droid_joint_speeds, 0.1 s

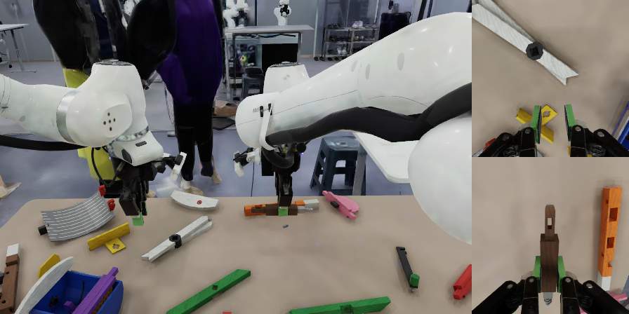R joints 49 30 -29 -90 13 117 -71, 619 -112 85, 1 -1 -100, 100 1 1, 21. L joints -4 9 -16 -114 4 124 69, 558 216 106, 1 -1 -100, -100 -1 -1, 32. Camera -90 -28 567, 90 3 -44, 3 -100 -2

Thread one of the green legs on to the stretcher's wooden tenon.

[0.04, -0.34, -0.08, -0.21, -0.16, -0.10, -0.01, 1.00, -0.22, 0.06, -0.09, 0.05, 0.00, -0.05, -0.37, 0.64]
